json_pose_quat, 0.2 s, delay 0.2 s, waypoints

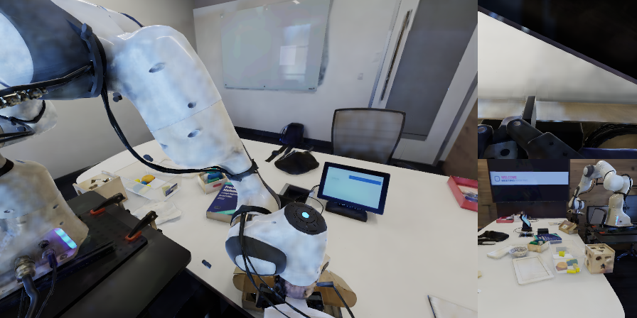R 217 -576 56, 1 0 -100, -37 93 0, 88. Camera -49 -613 633, 76 47 -46, 51 -86 -2
{"arm": {"position": [0.217, -0.576, 0.056], "rotation": [0.006, -0.188, 0.982, -0.001], "gripper": 0.088}}

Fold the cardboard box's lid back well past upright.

{"arm": {"position": [0.238, -0.562, 0.096], "rotation": [0.002, -0.187, 0.982, 0.002]}}
